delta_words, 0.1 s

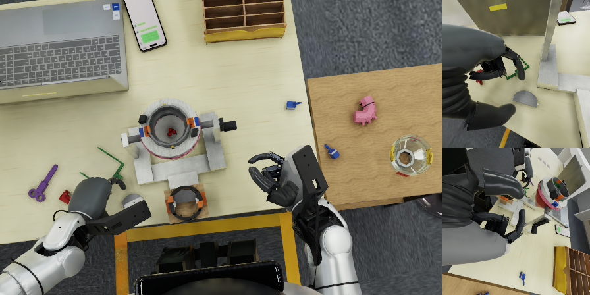R 65 1024 174, -96 -3 27, 17 71 68, 27, tips 68 94 117, 66 121 143, 46 91 76, 21 106 83, 1 113 79. L -225 1188 123, 41 91 3, 16 -4 -99, 47, tips 61 -97 111, 58 -146 126, 32 -104 59, 13 -114 66, -8 -116 61. Camera 1233, 0 98 20, 100 0 0

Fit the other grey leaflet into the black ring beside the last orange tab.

R right 0 tipaway 0 open 4t500501499i500499500m500500500 L right 2 down 4 away 1 tipaway 1 close 1i500501500
